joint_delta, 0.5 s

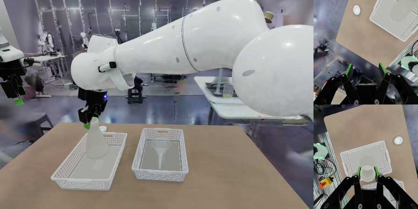R joints 33 24 23 -86 -1 126 -21, 455 191 215, 9 32 -94, 96 -28 0, 49. L joints -3 -20 9 -122 3 111 67, 485 479 304, 17 1 -99, -84 -52 -15, 88. Camera -93 -94 532, 92 3 -39, 3 -100 -1

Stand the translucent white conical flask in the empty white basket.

R500506498476498533497460
